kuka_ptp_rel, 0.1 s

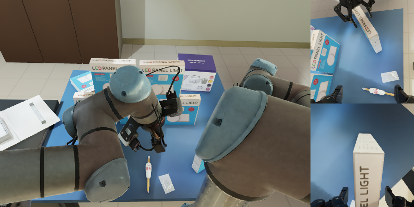R joints 61 -90 114 -95 -80 207, 407 -325 161, -21 31 -93, -83 -55 0, 65. L joints 18 -103 118 -127 -78 196, 328 -84 284, 32 -27 -91, -95 -12 -29, 88. Camera -116 -31 837, 72 -5 -69, -3 -100 4

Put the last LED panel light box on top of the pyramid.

R: PTP_REL {A1 0.07, A2 -0.03, A3 0.11, A4 -0.10, A5 0.03, A6 0.07}
R: GRIP(65.9)
L: PTP_REL {A1 0.19, A2 -0.01, A3 -0.22, A4 0.32, A5 -0.30, A6 0.09}
L: GRIP(87.4)
